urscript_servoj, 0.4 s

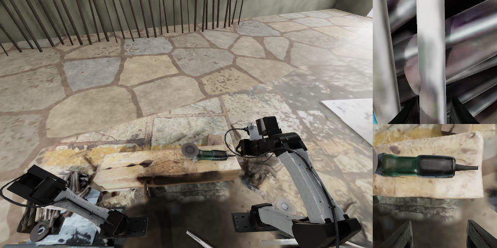R joints 7 68 77 -72 -10 9, 257 -246 392, 42 23 -88, 6 -97 -23, 47. L joints 67 137 90 -39 0 -13, 177 715 62, 3 7 -100, 98 -19 2, 28. Camera -102 43 1002, 65 -4 -76, -4 -100 2
servoj([0.1281, 1.1927, 1.3497, -1.2614, -0.1798, 0.1641]) # right
rq_move(132) # right
servoj([1.1608, 2.3954, 1.5703, -0.6736, -0.0032, -0.2268]) # left
rq_move(181) # left

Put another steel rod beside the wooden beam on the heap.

servoj([0.1296, 1.2223, 1.3130, -1.3181, -0.1316, 0.1536]) # right
rq_move(131) # right
servoj([1.1527, 2.3248, 1.5896, -0.7753, -0.0050, -0.1939]) # left
rq_move(183) # left
